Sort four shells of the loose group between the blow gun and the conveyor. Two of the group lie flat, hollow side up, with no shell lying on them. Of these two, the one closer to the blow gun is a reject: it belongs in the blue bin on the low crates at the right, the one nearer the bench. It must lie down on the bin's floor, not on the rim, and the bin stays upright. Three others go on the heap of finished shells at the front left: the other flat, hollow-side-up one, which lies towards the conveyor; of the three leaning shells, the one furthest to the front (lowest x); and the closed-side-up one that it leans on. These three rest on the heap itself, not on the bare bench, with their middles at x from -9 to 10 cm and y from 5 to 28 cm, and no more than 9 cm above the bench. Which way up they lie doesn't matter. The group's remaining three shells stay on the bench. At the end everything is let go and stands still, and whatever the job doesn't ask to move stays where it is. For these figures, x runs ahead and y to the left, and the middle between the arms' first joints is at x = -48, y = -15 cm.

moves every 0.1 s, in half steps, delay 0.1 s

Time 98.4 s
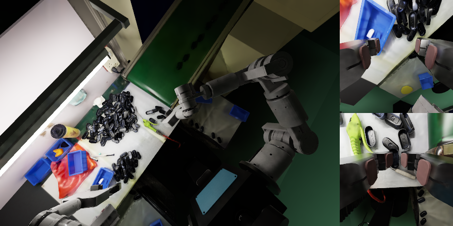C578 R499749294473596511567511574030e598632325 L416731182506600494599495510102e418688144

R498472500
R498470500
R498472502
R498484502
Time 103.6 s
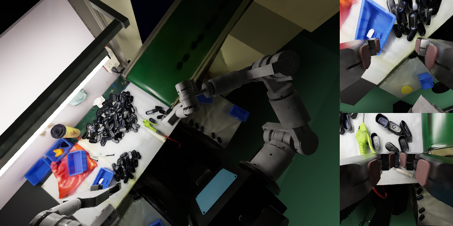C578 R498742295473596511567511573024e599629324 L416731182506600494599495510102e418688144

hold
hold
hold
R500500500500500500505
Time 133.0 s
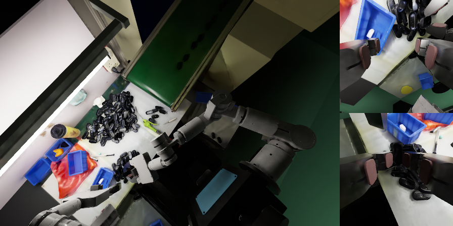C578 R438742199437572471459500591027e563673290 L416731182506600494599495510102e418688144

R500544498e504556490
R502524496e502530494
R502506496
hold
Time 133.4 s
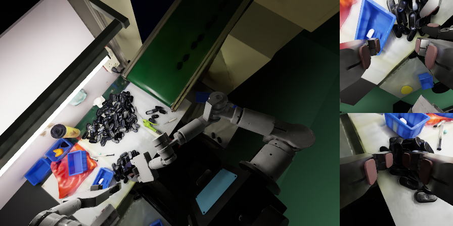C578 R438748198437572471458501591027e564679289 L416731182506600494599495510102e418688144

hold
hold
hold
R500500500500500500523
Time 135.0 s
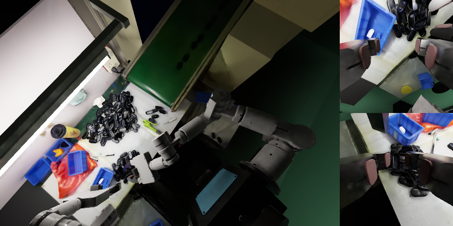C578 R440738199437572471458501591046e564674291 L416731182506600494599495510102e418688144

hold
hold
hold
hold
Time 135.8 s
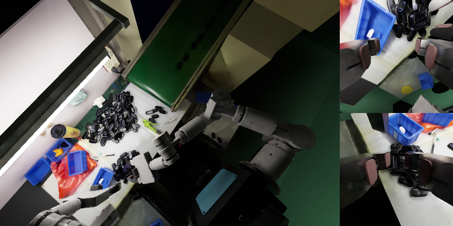C578 R440738199437572471458501591047e564674291 L416731182506600494599495510102e418688144

hold
hold
hold
hold
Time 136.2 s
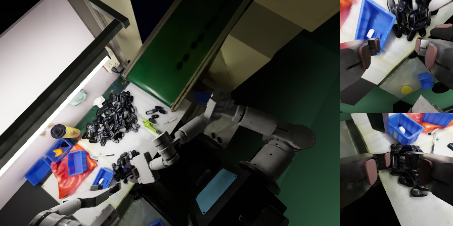C578 R440738199437572471458501591046e564674291 L416731182506600494599495510102e418688144

hold
hold
hold
hold
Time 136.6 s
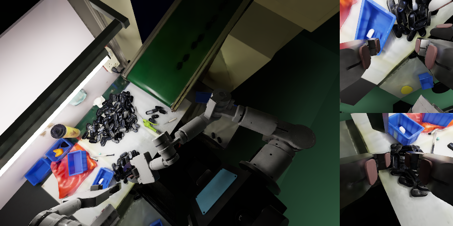C578 R440738199437572471458501591046e564674291 L416731182506600494599495510102e418688144

hold
hold
hold
hold
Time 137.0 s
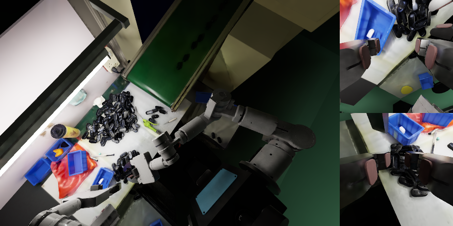C578 R440738199437572471458501591046e564674291 L416731182506600494599495510102e418688144

hold
hold
hold
hold
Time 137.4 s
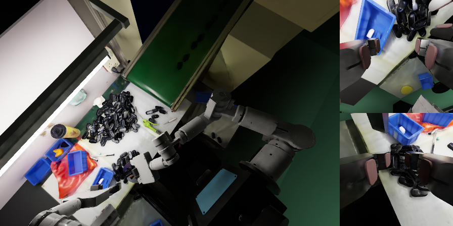C578 R440738199437572471458501591045e564674291 L416731182506600494599495510102e418688144

R500500500500500500505
hold
hold
hold
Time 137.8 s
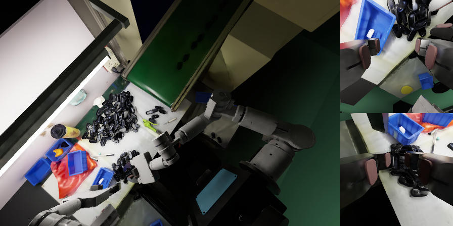C578 R440738199437572471458501591047e564674291 L416731182506600494599495510102e418688144

hold
hold
hold
hold
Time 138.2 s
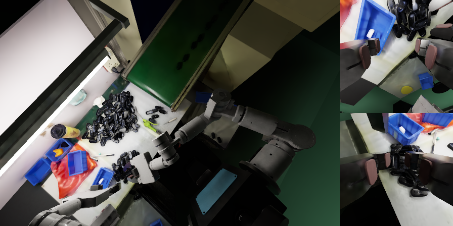C578 R440738199437572471458501591046e564674291 L416731182506600494599495510102e418688144

hold
hold
hold
hold
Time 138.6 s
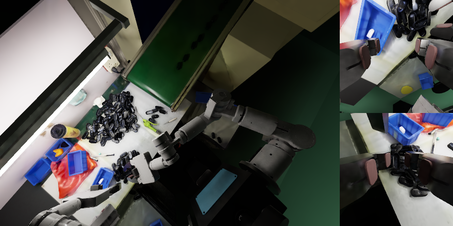C578 R440738199437572471458501591046e564674291 L416731182506600494599495510102e418688144

hold
R504492504500500500540
R510482510500500500540
R511478515500500500526
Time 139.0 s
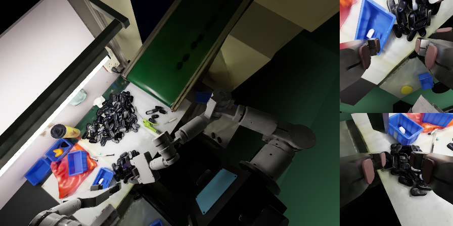C578 R441736200437572471458501591090e564673292 L416731182506600494599495510102e418688144

R513478515500500500512
R513478515
R509480512
R504492506
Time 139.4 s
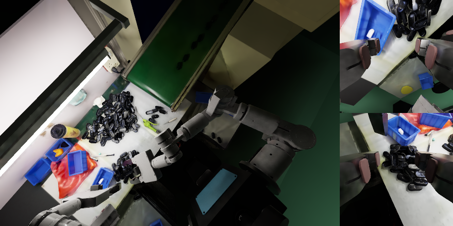C578 R444732202437572471458501591101e565671295 L416731182506600494599495510102e418688144

hold
hold
hold
R518506549500508490500e509490520
R565514649499522472500e535474566
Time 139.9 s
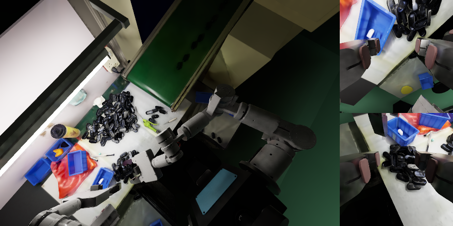C578 R446732206439574472460502592101e568669299 L416731182506600494599495510102e418688144

R608506713498530462500e559462601
R594494679497526472500e556468585
R540490580498512490500e528484537
R507496518
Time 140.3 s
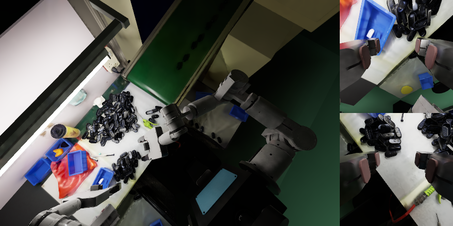C578 R462733238451585480477510597101e575664311 L416731182506600494599495510102e418688144

hold
hold
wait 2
R522526577503510486500e513496515
R591572733504534458500e549490556
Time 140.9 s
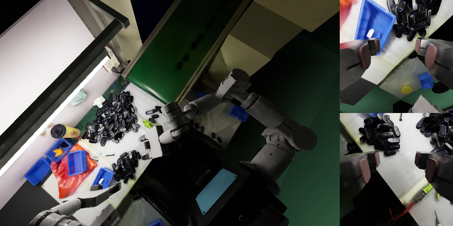C578 R464733241452586480478510597101e577664313 L416731182506600494599495510102e418688144

R573552688502528468500e544492548
R607542695496532466500e557494555
R631540684494532462500e559494555
R573520612497520480500e537496532
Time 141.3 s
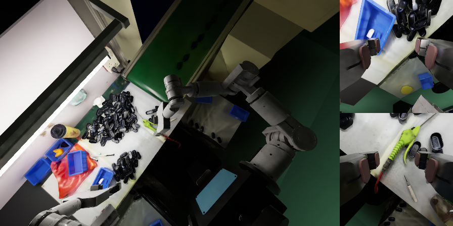C578 R489746289478597489508513599101e586662323 L416731182506600494599495510102e418688144

R513500519
R500500500
hold
hold
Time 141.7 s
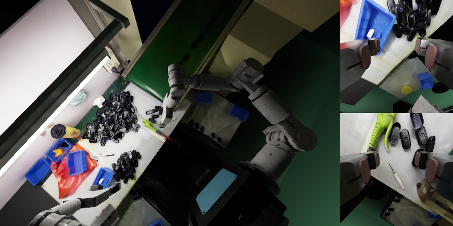C578 R491746291479597489509514599101e589662326 L416731182506600494599495510102e418688144

R504508502500492500500
R506518506500484500500
R504520504500492500500
R502516502
R500514500
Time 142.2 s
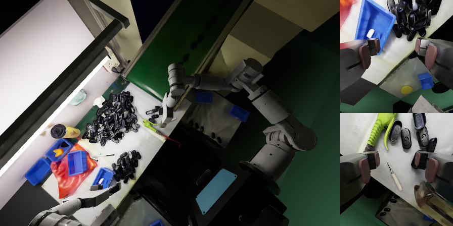C578 R491749292479597487502514599101e590663326 L416731182506600494599495510102e418688144

R500512500
R500510500
R500508500
R506504498
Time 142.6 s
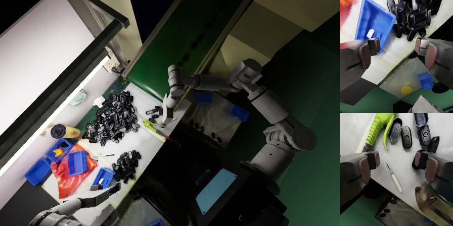C578 R491750291479597487502514599101e590664327 L416731182506600494599495510102e418688144

R512502499
R511502488
R507502478
R503500474
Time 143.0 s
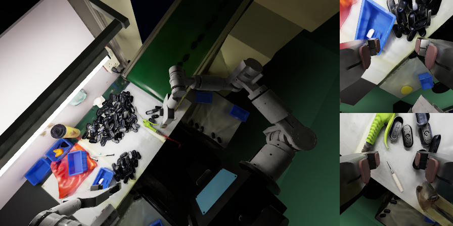C578 R492750290478597488502513599101e591665327 L416731182506600494599495510102e418688144

R501500474
R501502476
R501502474
R501500472
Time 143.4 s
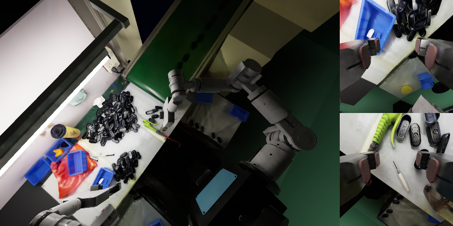C578 R492751285479597488503513599101e590665326 L416731182506600494599495510102e418688144

R501500478
R501502484
R500490492
R500476498
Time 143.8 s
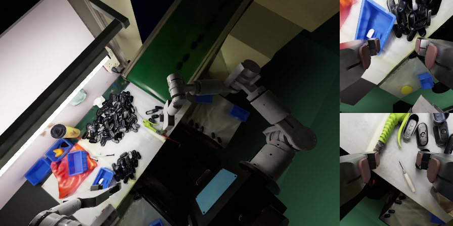C578 R493750281479597487503513599101e589664325 L416731182506600494599495510102e418688144

R500476500
R497486512502510494500
R497496524507520486500
R497498516506514492500
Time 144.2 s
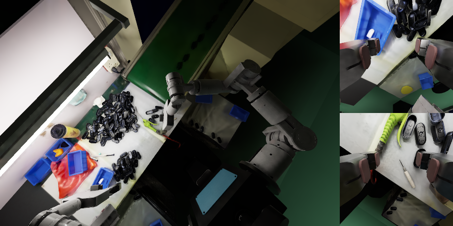C578 R493747283483598491511511599101e586662322 L416731182506600494599495510102e418688144

R497500514506512492500
R499500522507518488500
R497498514506514490500
R497492514504508494500
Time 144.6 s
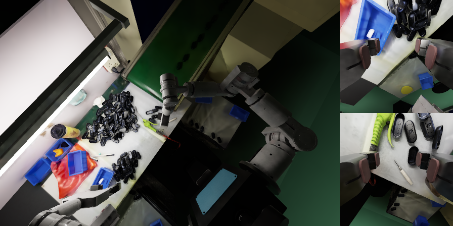C578 R493747286489599497521506598101e580657317 L416731182506600494599495510102e418688144

R497486518502508496500
R497484522502508496500
R497482524502506496500
R497482522502506496500
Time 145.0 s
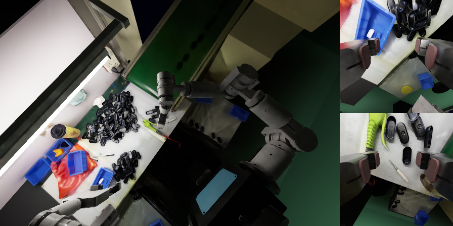C578 R492744291492600499527503596101e578654313 L416731182506600494599495510102e418688144

R499482522502508496500
R499482522504508494500
R497488516502504496500
R498494504
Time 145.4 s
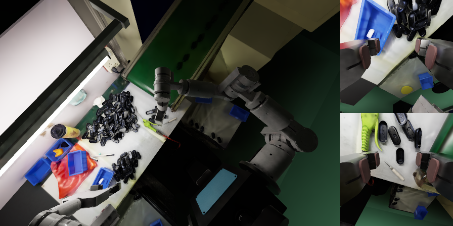C578 R492741295495600502531500595101e576651310 L416731182506600494599495510102e418688144

hold
hold
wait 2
R502512502500502500460
R504524504500502500460
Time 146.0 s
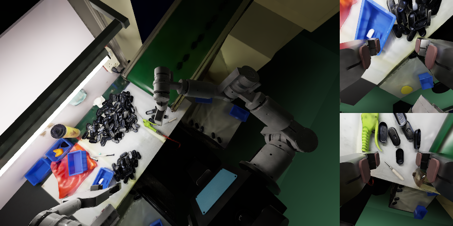C578 R492741295495600501531500595053e575651310 L416731182506600494599495510102e418688144

R506524504
R506522504500500500494
R504520504500502500495
R504520504500502500506
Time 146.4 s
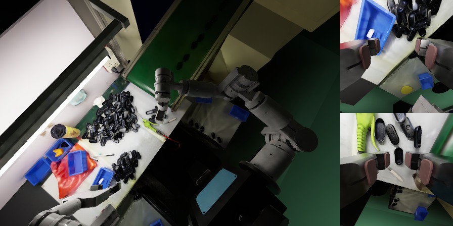C578 R493746296495600501532500595058e576653312 L416731182506600494599495510102e418688144

R504518504
R504516504
R504512502
R504512502
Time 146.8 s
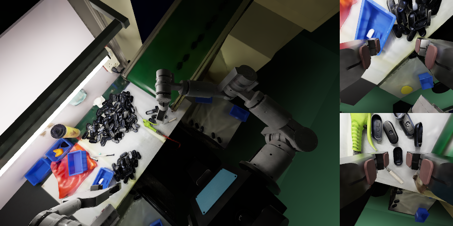C578 R493749297495600501532500595057e577655313 L416731182506600494599495510102e418688144

R502510502
R502510502
R502508502
R500508502
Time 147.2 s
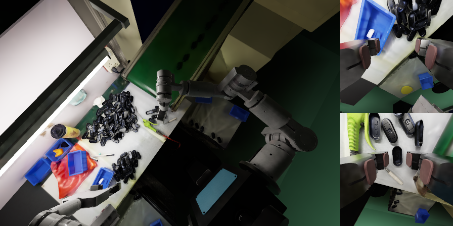C578 R494751297495600501532500595057e578656314 L416731182506600494599495510102e418688144

R500508500
R500508500
R500506500
R500506500
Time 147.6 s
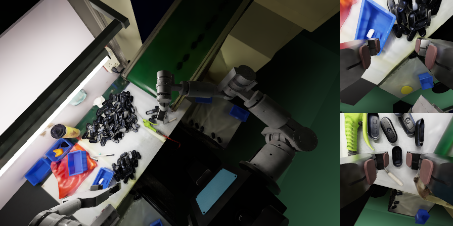C578 R494752297495600501532500595058e578657314 L416731182506600494599495510102e418688144

R500506500
R502504500
R500502500
R500504500
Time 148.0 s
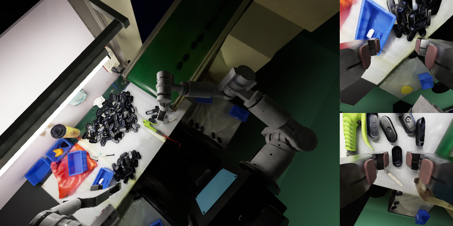C578 R494753297495600501532500595058e578658314 L416731182506600494599495510102e418688144

R500506500
R500506500
R500504500
R500504500
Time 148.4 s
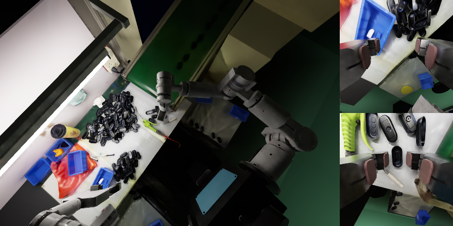C578 R494754297495600501532500595057e578658314 L416731182506600494599495510102e418688144

R500506500
R500506500
hold
hold
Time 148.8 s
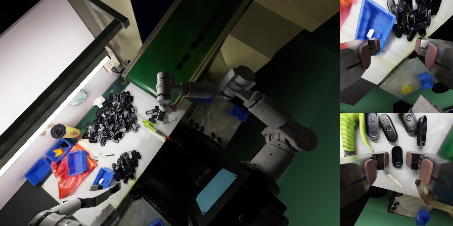C578 R494755297495600501532500595057e578659314 L416731182506600494599495510102e418688144

hold
hold
hold
hold
R500500500500502500473
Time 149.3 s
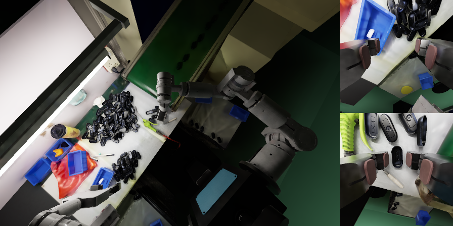C578 R494755297495600501532500595056e578659314 L416731182506600494599495510102e418688144

R500500500500502500473
hold
hold
R500500500500500500506
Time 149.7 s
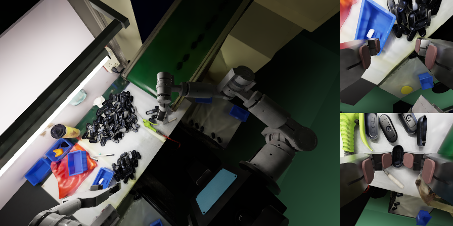C578 R494755297495600501533500594030e578659314 L416731182506600494599495510102e418688144

hold
hold
hold
hold
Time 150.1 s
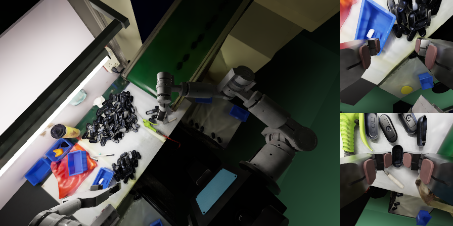C578 R494755297495600501533500594026e578659314 L416731182506600494599495510102e418688144

hold
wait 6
R500488500
R500476500
R502474500
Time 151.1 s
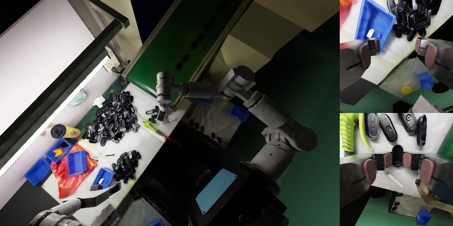C578 R494753297495600501533500594028e578658314 L416731182506600494599495510102e418688144

R500470502
R498470502
R498470500
R500472498
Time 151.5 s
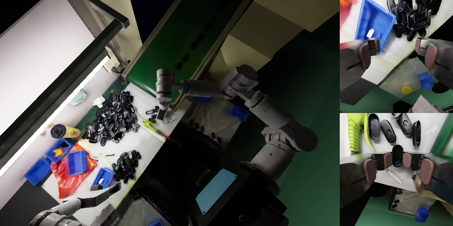C578 R494747298495600501533500594028e578654313 L416731182506600494599495510102e418688144

R500472500
R500484502
R500496500
hold
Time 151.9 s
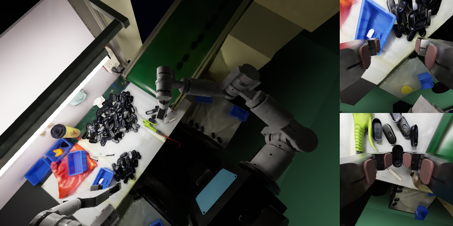C578 R494744298495600502533500594028e577653313 L416731182506600494599495510102e418688144

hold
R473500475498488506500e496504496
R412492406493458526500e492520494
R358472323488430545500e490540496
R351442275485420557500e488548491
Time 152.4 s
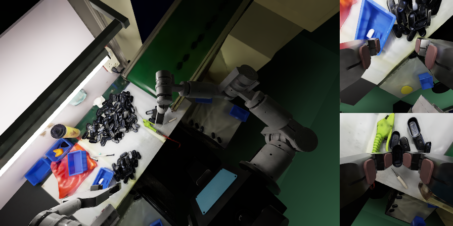C578 R477741279478597493503508600028e576656312 L416731182506600494599495510102e418688144

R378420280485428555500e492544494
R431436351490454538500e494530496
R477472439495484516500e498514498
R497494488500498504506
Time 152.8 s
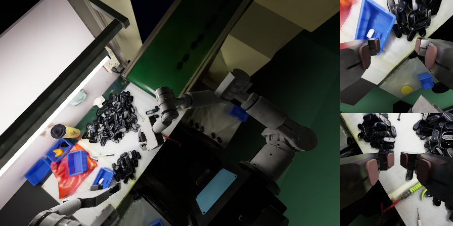C578 R460729247458587475466511593027e575662310 L416731182506600494599495510102e418688144

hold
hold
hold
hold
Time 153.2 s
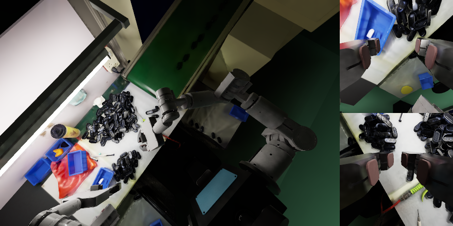C578 R460729246457587475465510593030e575662311 L416731182506600494599495510102e418688144

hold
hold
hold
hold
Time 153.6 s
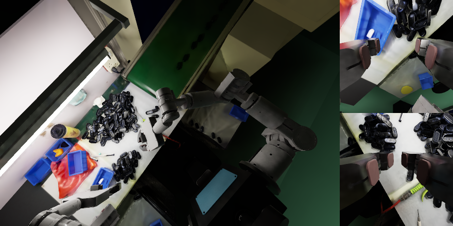C578 R460729246457587475465510593030e575662311 L416731182506600494599495510102e418688144

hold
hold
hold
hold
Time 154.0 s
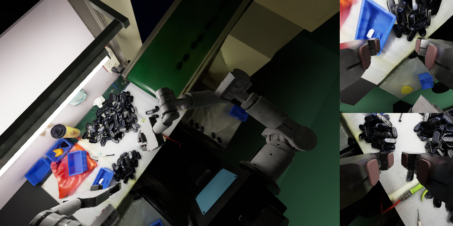C578 R460729246457587475465510593028e575663311 L416731182506600494599495510102e418688144

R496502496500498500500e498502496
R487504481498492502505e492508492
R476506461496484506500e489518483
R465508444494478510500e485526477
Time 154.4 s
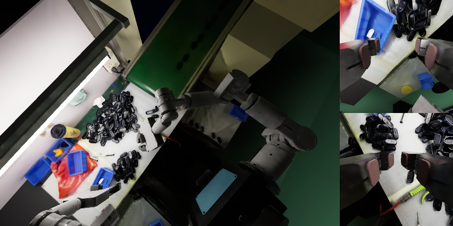C578 R457729243457585471459510591023e573665309 L416731182506600494599495510102e418688144

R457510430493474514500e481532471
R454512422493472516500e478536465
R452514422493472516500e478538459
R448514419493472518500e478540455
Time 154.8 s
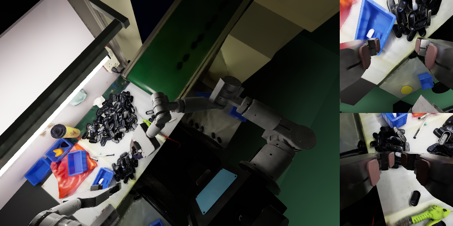C578 R448731230455580460442508581025e570670303 L416731182506600494599495510102e418688144

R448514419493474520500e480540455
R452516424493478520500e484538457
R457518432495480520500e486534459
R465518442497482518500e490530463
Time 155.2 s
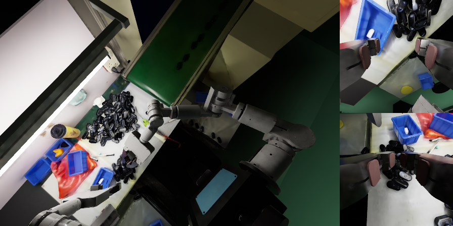C578 R436735213452569447426500567024e566678293 L416731182506600494599495510102e418688144

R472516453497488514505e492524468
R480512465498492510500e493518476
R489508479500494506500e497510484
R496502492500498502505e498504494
